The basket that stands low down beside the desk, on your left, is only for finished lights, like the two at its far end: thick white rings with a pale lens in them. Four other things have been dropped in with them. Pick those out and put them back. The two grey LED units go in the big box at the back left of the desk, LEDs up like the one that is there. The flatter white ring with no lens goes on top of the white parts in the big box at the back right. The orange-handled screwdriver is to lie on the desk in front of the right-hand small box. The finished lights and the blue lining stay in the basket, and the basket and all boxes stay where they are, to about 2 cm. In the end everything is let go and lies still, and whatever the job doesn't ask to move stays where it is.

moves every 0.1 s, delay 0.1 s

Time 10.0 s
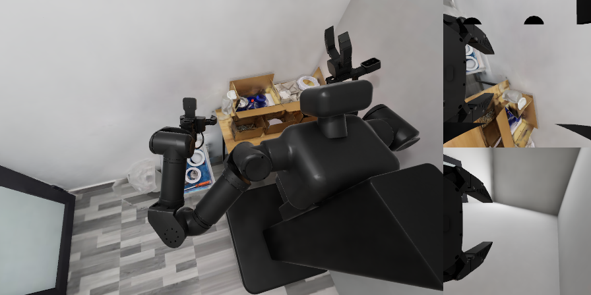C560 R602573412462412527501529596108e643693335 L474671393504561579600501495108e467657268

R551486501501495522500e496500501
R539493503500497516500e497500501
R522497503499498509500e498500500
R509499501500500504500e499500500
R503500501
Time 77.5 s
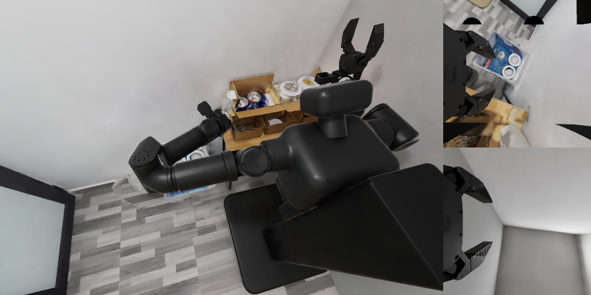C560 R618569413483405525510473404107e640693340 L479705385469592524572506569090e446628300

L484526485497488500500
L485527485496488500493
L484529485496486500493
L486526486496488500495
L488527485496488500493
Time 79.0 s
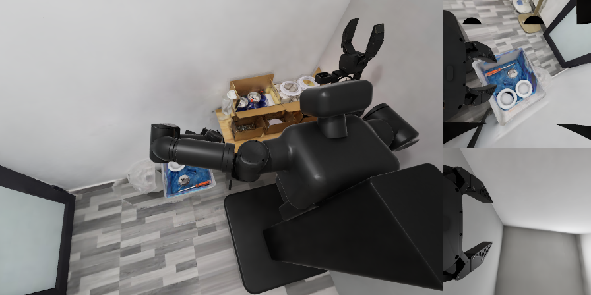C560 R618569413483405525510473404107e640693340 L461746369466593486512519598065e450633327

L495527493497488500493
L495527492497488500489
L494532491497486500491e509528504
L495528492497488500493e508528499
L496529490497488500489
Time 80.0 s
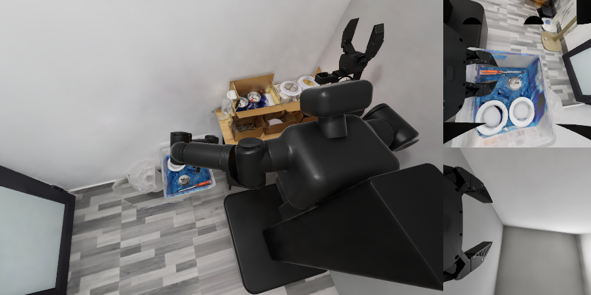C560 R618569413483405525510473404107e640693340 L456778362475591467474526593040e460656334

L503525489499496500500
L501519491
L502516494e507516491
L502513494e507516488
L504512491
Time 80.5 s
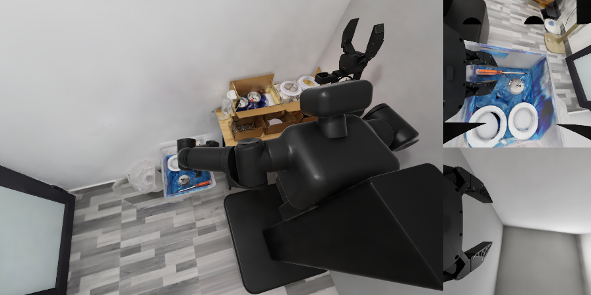C560 R618569413483405525510473404107e640693340 L457788360476591466472527592039e464664332

L503509494
L502507497
L501506496e504510490
L502506496e505512488
L504508493
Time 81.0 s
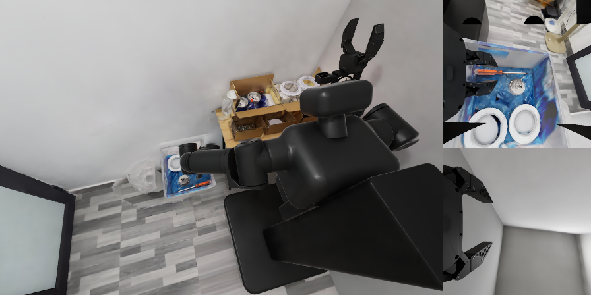C560 R618569413483405525510473404107e640693340 L457791359476591466471527592039e466668330

L503506495
L501503497
L500501498
L501501498
L501501498
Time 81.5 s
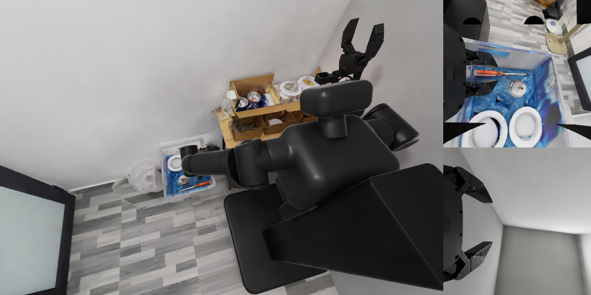C560 R618569413483405525510473404107e640693340 L458792358477591466471527592039e468671328

L501501498
L501500498
L501500498
L501501498
L501501498
L501500498
L501500498
L501500498
L501501498
L501501498
L501500498
L501500498
L501500498
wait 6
L503515496
L505528493500501500500
L505522493
L502517495
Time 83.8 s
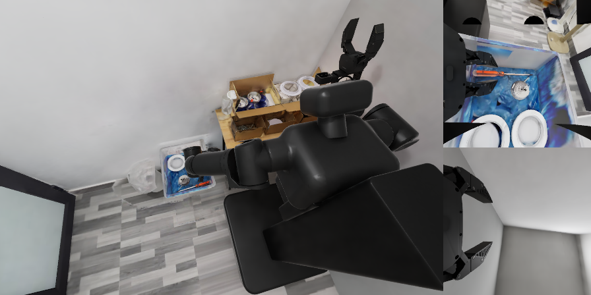C560 R618569413483405525510473404107e640693340 L460800355477591466472527592039e472675328

L502519497e517517494
L504517496e516516493
L502515492
L501512496
L501511498
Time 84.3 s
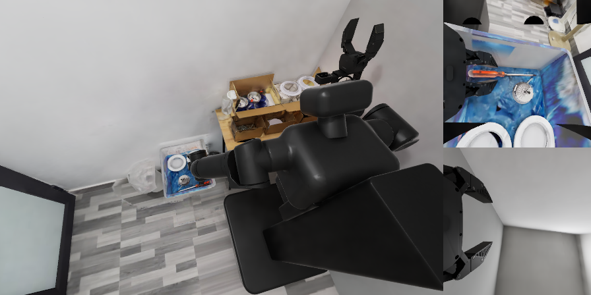C560 R618569413483405525510473404107e640693340 L461807353476591466472527592039e478680327

L501507499
L500505499
L501506499
L502507499e508507496
L501506499e508507496
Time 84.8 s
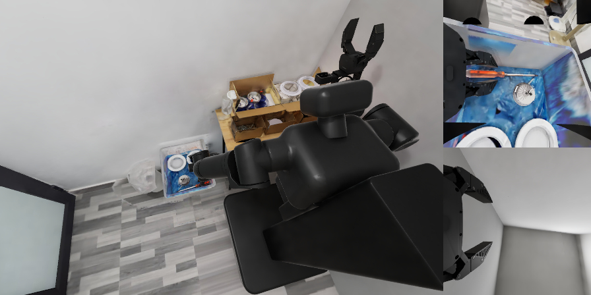C560 R618569413483405525510473404107e640693340 L461810353476591466472527592039e481682328

L502507497
L501506498
L501504500
L500502500500501500467
L501501501500501500467
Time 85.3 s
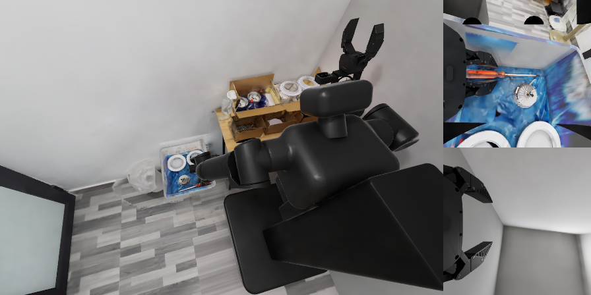C560 R618569413483405525510473404107e640693340 L461812352476591466472527592030e483684327

L501501502500500500477
L501500501500500500484
L500500501500501500484
L501500502500501499484
hold
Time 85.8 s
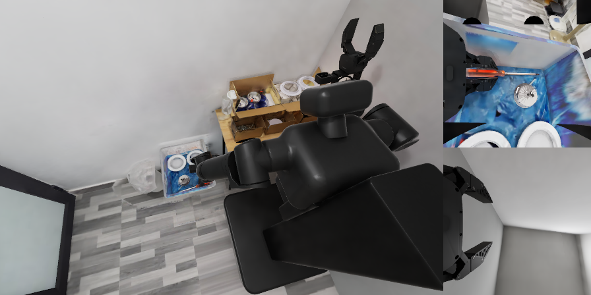C560 R618569413483405525510473404107e640693340 L461813352477591466472528592023e483684327

hold
hold
hold
L497484506
L494467510
L489453515
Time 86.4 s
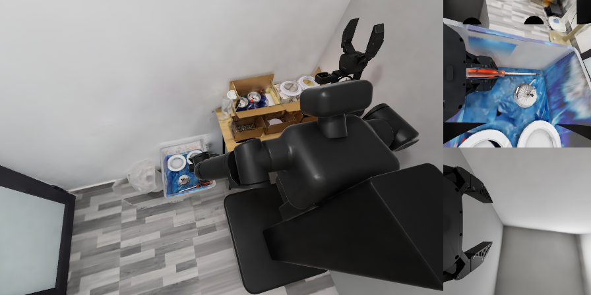C560 R618569413483405525510473404107e640693340 L459806353477591465472528592023e477680325

L492448517501502500490
L495447517503509500490
L498449516504515500490
L503460510503518500490
L505468509503519500490
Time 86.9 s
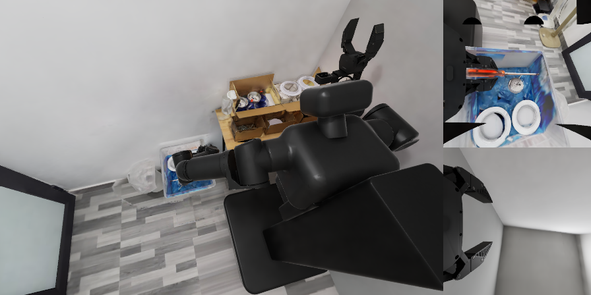C560 R618569413483405525510473404107e640693340 L456781360470592473489524596023e461665319

L506473505502520499490
L504473506503519500490
L504473505503519500490
L505474505503519499490
L504474505503518500490
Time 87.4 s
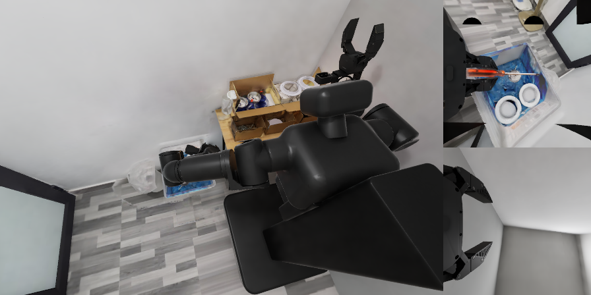C560 R618569413483405525510473404107e640693340 L458767363464593490524520595023e453653312

L504473507503519500490
L505473507503519500490
L503473507504519500490
L504473506504519500490
L503473505503518500490
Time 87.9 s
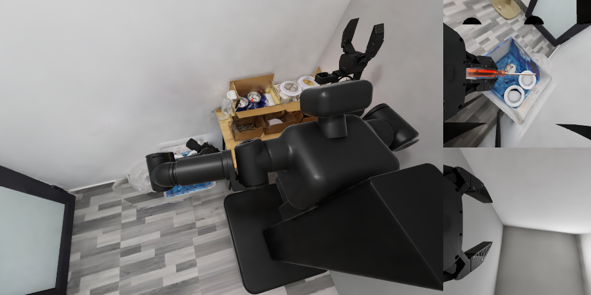C560 R618569413483405525510473404107e640693340 L460753366463593508556515582023e448640303

L505473506503518499490
L504471507503519500490
L504471506504519500490
L505471505504519499490
L504471503503518499490
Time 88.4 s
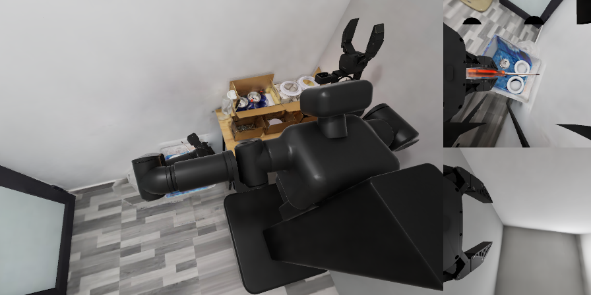C560 R618569413483405525510473404107e640693340 L463740367471593524581510558023e447625292

L504471504503518500490
L505471503503519500490
L506471502503519499490e509479475
L505470501503518499490e511481475
L506470501503518499490
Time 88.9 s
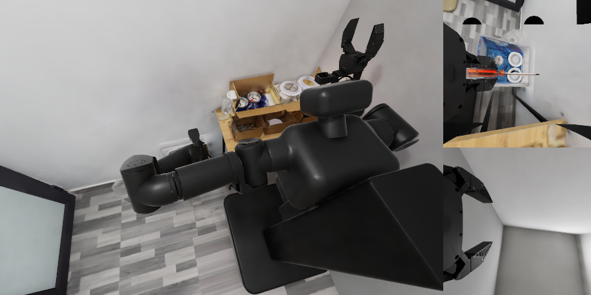C560 R618569413483405525510473404107e640693340 L467726367484592535596506527023e451612281

L507471500502519499490
L506471499502519499490
L506470499502519499490
L506470498502518499490
L503482501502510500490
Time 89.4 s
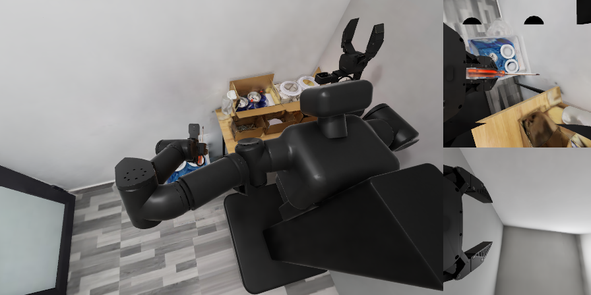C560 R618569413483405525510473404107e640693340 L472712365501592540600502492023e456603272

L499494502
L501499502
L500499502
L500499502
L500499502
L500499502
L500499502
L500499502
hold
L505488500501508499490
L509478498501517499490
L509474496501519500490
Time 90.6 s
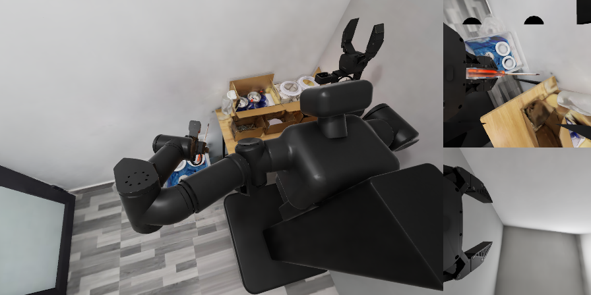C560 R618569413483405525510473404107e640693340 L474706365508591541597502477023e459599269

L511474496501518499490
L513476496501518499490
L514476498502518499490
L518478498501519499490
L519479498501519499490
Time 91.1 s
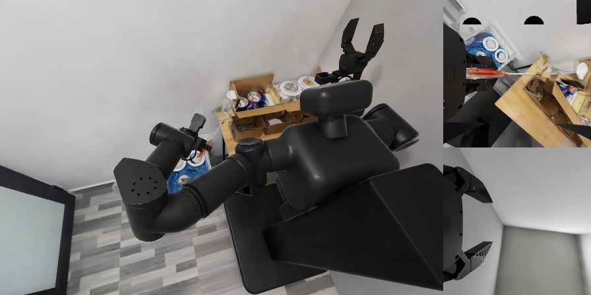C560 R618569413483405525510473404107e640693340 L482694363524590537584500445023e463595266

L524481499501519499490
L527483499500518500490e496504503
L533488501500517500490e491508508
L535491504501515500490
L532493502500512500490
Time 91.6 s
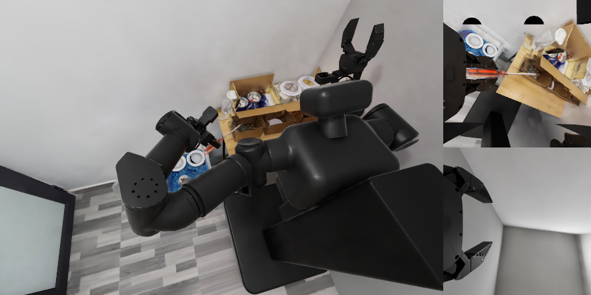C560 R618569413483405525510473404107e640693340 L497686363535589529562500422023e460597269

L532497502499509500490
L534500503498507499490
L536500504498507499490
L524500503499505500490
L524501503499504500490
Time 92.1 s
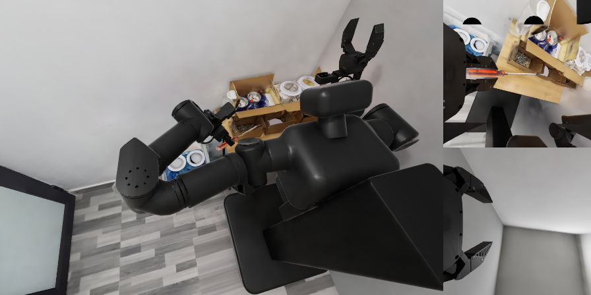C560 R618569413483405525510473404107e640693340 L513685365539589522552498415023e452605281

L530503504498503499490
L537503505498504498490
L524502504499503499490
L524502505499502499490
L529504507498500500490
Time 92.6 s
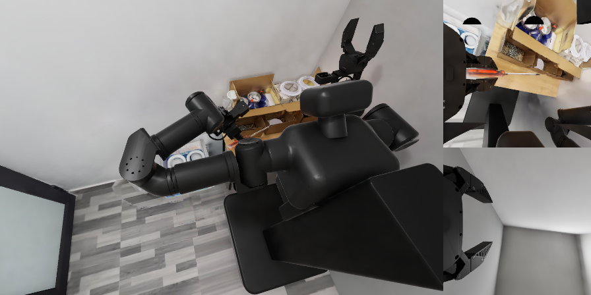C560 R618569413483405525510473404107e640693340 L527687367541590518549495413023e447620300

L537503508498502499490
L523500507
L523502506498500498490e507509533
L529506507497499499490e510506539
L534508506496500499490
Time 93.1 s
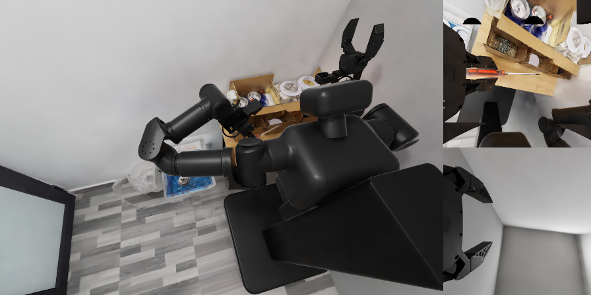C560 R618569413483405525510473404107e640693340 L543689370543589515548492413023e449636324

L522505504
L523505504497500499490
L530506506497499499490
L535508506496499499490e516497534
L522507504e510493521
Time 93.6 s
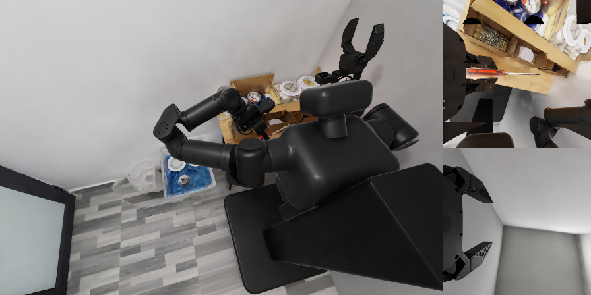C560 R618569413483405525510473404107e640693340 L559691373544589511548487414023e457639342

L520507504498499500490
L529507506497499499490
L535508505496499499490
L522506504
L522506503498499500490
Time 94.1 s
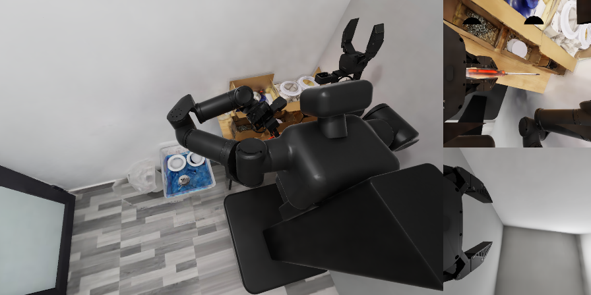C560 R618569413483405525510473404107e640693340 L572694375545589509549484415023e466640354

L529507506497499499490
L535508505496499499490
L522507505e517499516
L522507503497499500490e517498515
L529507508
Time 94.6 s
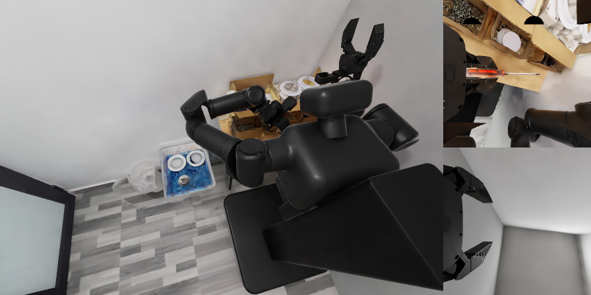C560 R618569413483405525510473404107e640693340 L586697378546589507551480416023e476641364

L535508507497499499490
L522506504497499499490
L521508504497498500490
L529509506497498500490
L535510505497499499490
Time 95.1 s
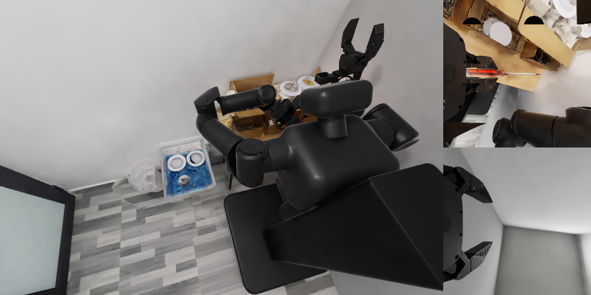C560 R618569413483405525510473404107e640693340 L601700381547588504552476418023e488643371

L522508504
L522511503498498500490
L527514506497496500490e522503507
L527515504497496499490e522503506
L520513505499497500490
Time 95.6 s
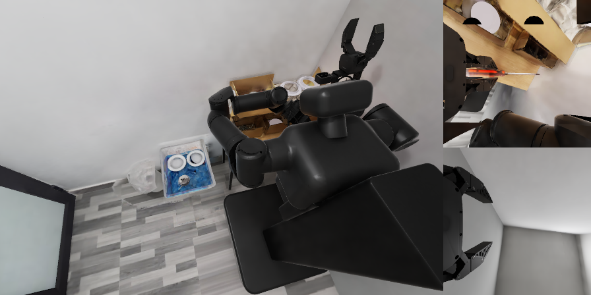C560 R618569413483405525510473404107e640693340 L615705384548588504556473421023e500645375

L515512503499497500490
L512512501499497500490
L508512501499497500490
L507509500
L505508501499498501490
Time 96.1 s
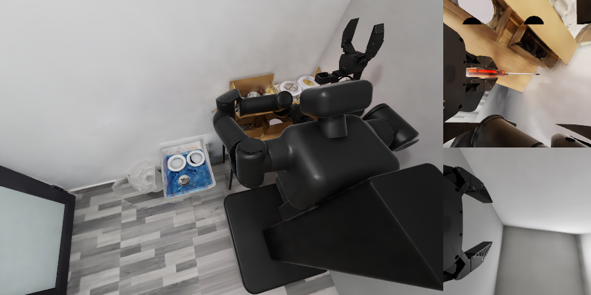C560 R618569413483405525510473404107e640693340 L620709385548588505559472424023e505648376

L505507501
L505507500500498500490
L504506500
L504506498
L504505498499499500490
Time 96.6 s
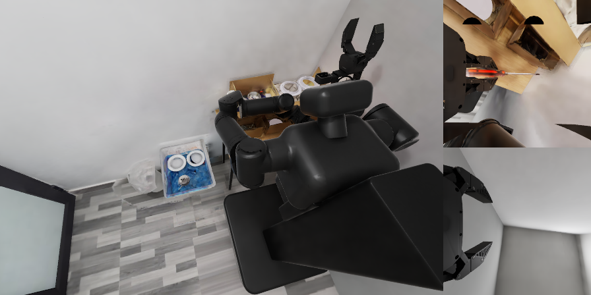C560 R618569413483405525510473404107e640693340 L623711386547588507561473425023e507649375

L502504499
L501503499
L500502499
L500502498
L500502499
L500502499
L500502499
L500502498
L500502498
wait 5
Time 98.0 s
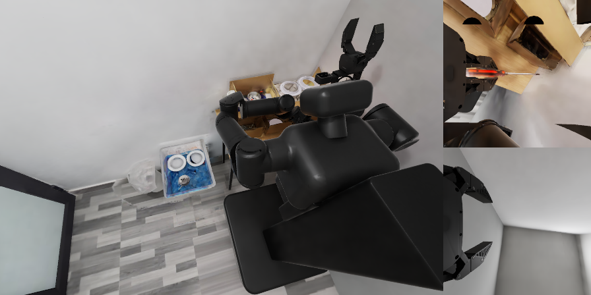C560 R618569413483405525510473404107e640693340 L623712386547588507561473426023e508651375

hold
L500507500
L500512500
L499513500
L500510500
L500508501
L500507501
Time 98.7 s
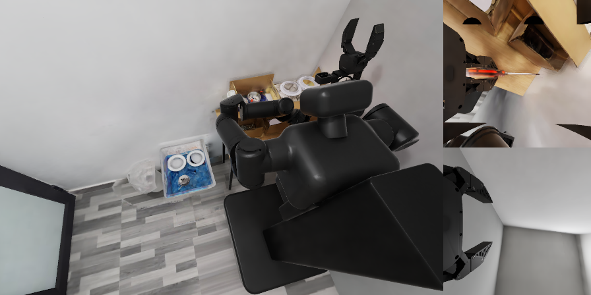C560 R618569413483405525510473404107e640693340 L623717386547588506561472426023e509652374

L500506500
L500506500
L500507500
L499508500
L498506500500500501520
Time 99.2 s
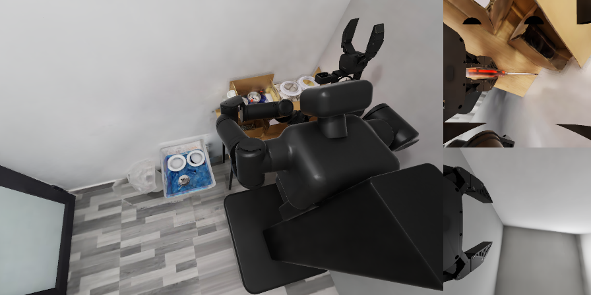C560 R618569413483405525510473404107e640693340 L624719386548587507561472426023e509654374

L497505500500500501520
L497504500500500501517
L499501501501500500507
hold
hold
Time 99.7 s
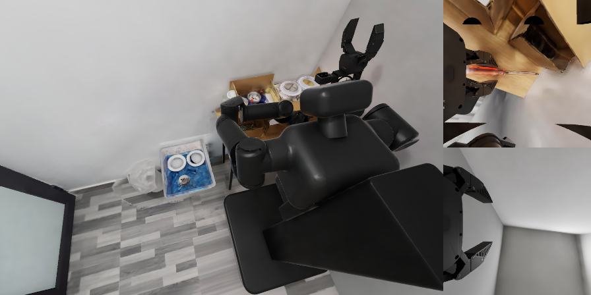C560 R618569413483405525510473404107e640693340 L624720386548588507561472426041e509654374

L498501500
L498501500
hold
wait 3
L493485501
L487469501
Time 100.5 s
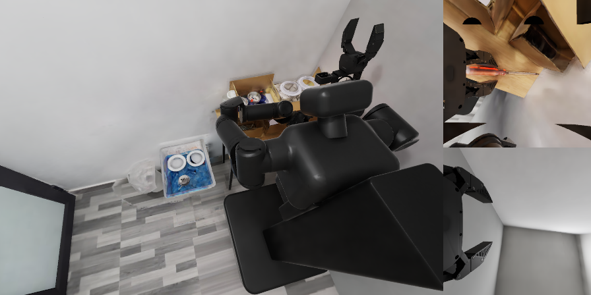C560 R618569413483405525510473404107e640693340 L622719385547588506562472426041e506653374

L476457504505500502500
L466455502509499504500
L465467498508498503500
L468480495506497502500
L467487494504496503500
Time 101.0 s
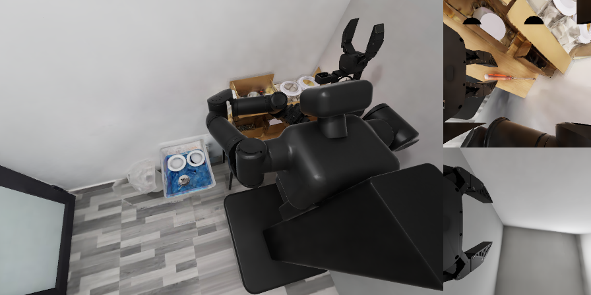C560 R618569413483405525510473404107e640693340 L606703385542589517566483427041e494646372

L480490496503498501500
L479494496502497500500
L470497494502495501500e472494486
L466499491501494501500e469494483
L478499493501497501500
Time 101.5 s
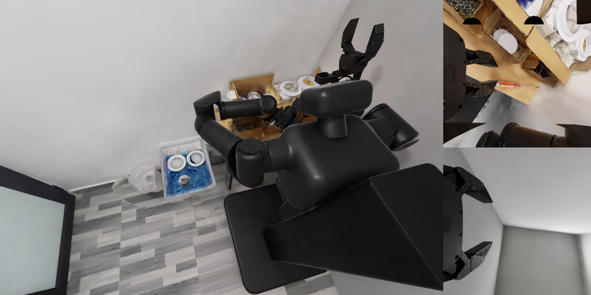C560 R618569413483405525510473404107e640693340 L591701382538589524572488432041e481644366

L477500493500497501500
L470500493500494501500
L465501491501493501500
L479501492500496500500
L478501493500496500500
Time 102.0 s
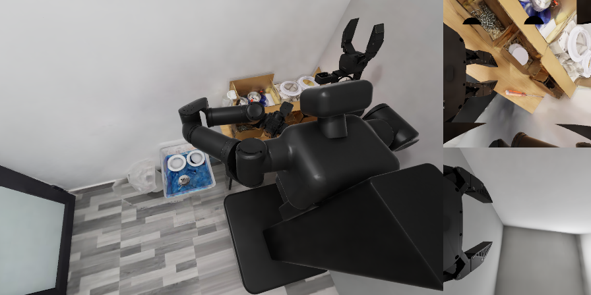C560 R618569413483405525510473404107e640693340 L578701379534590528578489438041e468643356

L470501493501495501500
L466501491501494501500
L479500494500496500500
L479500494500496500500
L471500493501495501500
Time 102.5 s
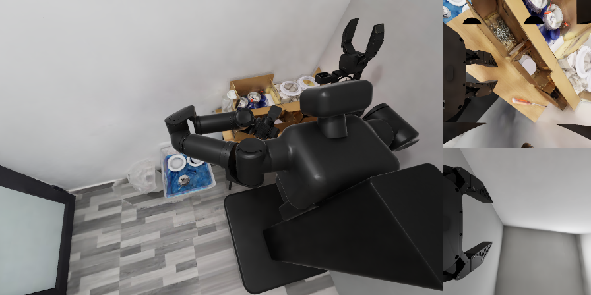C560 R618569413483405525510473404107e640693340 L563702376530590532584491446041e458641342

L466501491500494501500
L478500493500496500500
L477501494501496501500
L471501492501495501500
L466501491500493501500
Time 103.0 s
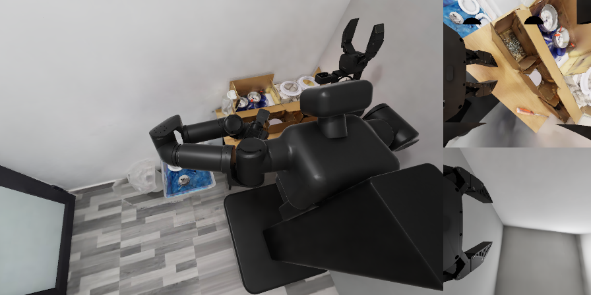C560 R618569413483405525510473404107e640693340 L548703372525590535589493454041e450636325

L478501494500496500500
L478501494500496501500
L470501493500494501500
L465501492501494501500
L477501494501496501500
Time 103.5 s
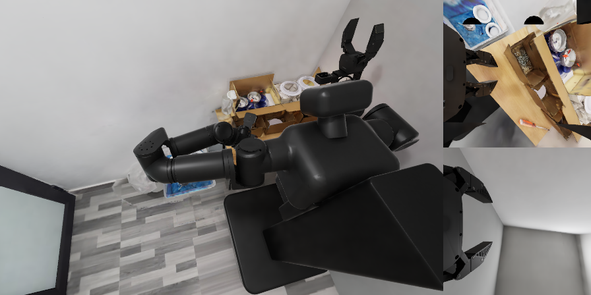C560 R618569413483405525510473404107e640693340 L533704369520590538593495463041e446629305

L477501494500496501500
L471502492500495500500
L464502492501493501500
L477501494500495501500
L478503494500495501500
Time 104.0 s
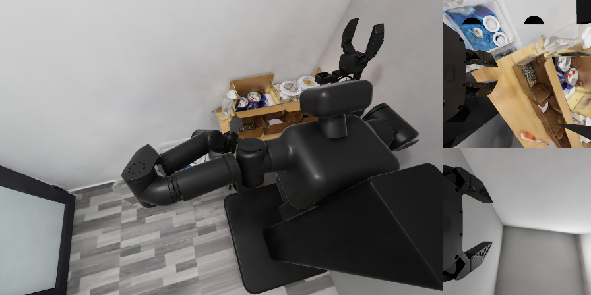C560 R618569413483405525510473404107e640693340 L519705366515590540596497472041e449621284

L471505493500493501500
L465506491500492501500e516493462
L477505494500495500500e512498475
L476506497500493500500
L470509496500491501500
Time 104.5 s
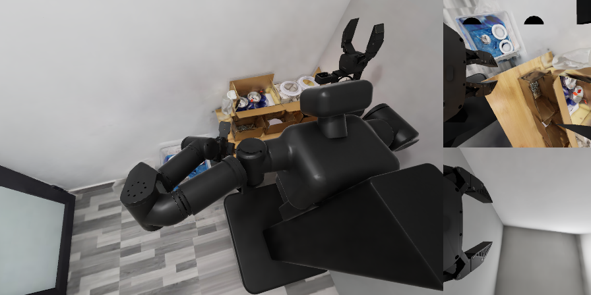C560 R618569413483405525510473404107e640693340 L506707362510590542598498483041e455617270

L465512494500490501500
L478509495499493500500
L478512495499492500508
L473516495500490500508
L468520492499488500506
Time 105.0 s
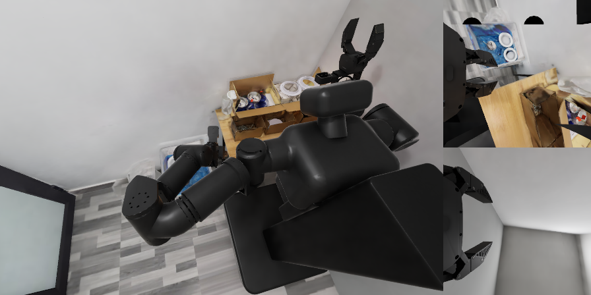C560 R618569413483405525510473404107e640693340 L491713361501590544600499499047e459615264

L479514494499492500500
L480516496499492500507e502508496
L475521497499489499507e500511498
L471524497499487500505
L483514498499492500500
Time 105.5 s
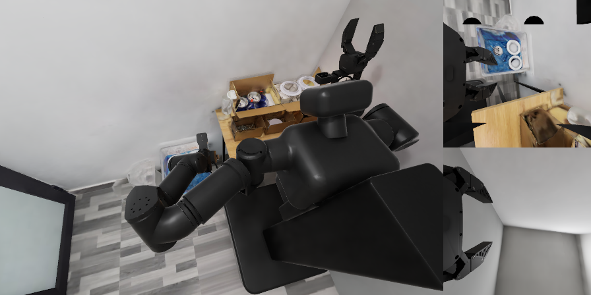C560 R618569413483405525510473404107e640693340 L479723358493591542598499518054e460617262

L486517499499492499507
L480523501500488500507
L478528497499487500505
L481529497499488499509
L480531499499487499508
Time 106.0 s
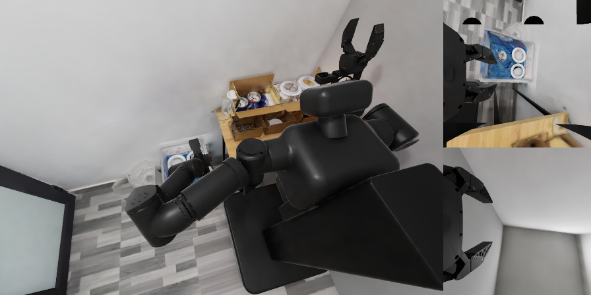C560 R618569413483405525510473404107e640693340 L470734358486591539593499536062e457622266

L482529499499487499506
L482529499498488499509
L481531499498487499507
L481529500499488500505
L481529498499488500509
